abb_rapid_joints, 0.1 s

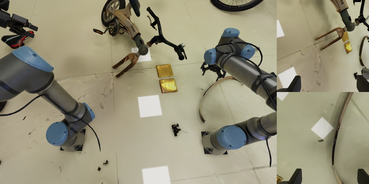R joints -73 -90 -114 -82 97 54, 395 -442 145, -30 0 -96, -59 -78 18, 88. L joints -42 -100 -66 -137 59 67, 479 577 438, 10 -70 -71, -19 -71 68, 88. Camera -142 8 1001, 44 2 -90, 2 -100 -2
T_ROB_R: MoveAbsJ [-73.1,-90.4,-114.1,-82.0,96.6,54.3], vmax, fine, tool0;
T_ROB_R: g_MoveTo 87.6;
T_ROB_L: MoveAbsJ [-41.9,-100.1,-65.7,-137.0,58.9,66.7], vmax, fine, tool0;
T_ROB_L: g_MoveTo 87.6;

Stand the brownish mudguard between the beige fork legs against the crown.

T_ROB_R: MoveAbsJ [-74.4,-90.9,-115.2,-80.5,96.9,54.5], vmax, fine, tool0;
T_ROB_R: g_MoveTo 87.2;
